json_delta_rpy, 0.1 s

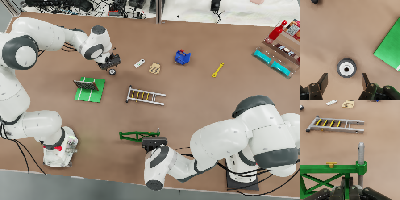R 40 -15 75, 69 3 -73, 5 -100 0, 9. L 493 303 64, 0 0 -100, -50 86 0, 67. Camera -186 -4 1162, 39 2 -92, 8 -100 1

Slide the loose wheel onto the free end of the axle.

{"right": {"grip": 0.00}}
